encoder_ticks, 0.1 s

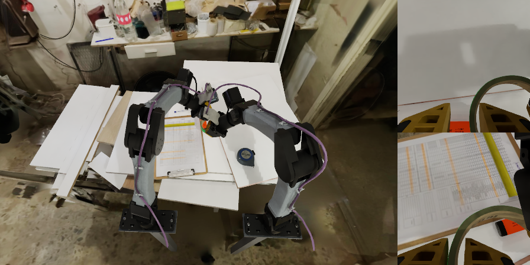R joints 23 103 74 -36 -34 -51, 343 17 115, 10 65 -75, 99 -15 1, 10. L joints -14 118 96 -45 44 58, 430 9 136, 12 -74 -66, -99 -15 0, 21. Camera -162 37 849, 56 2 -83, 4 -100 0
2310,3222,2891,1640,1662,1472,10,1892,3390,3140,1541,2547,2708,21

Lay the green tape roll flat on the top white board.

2310,3210,2890,1667,1647,1466,0,1892,3388,3137,1531,2535,2721,21
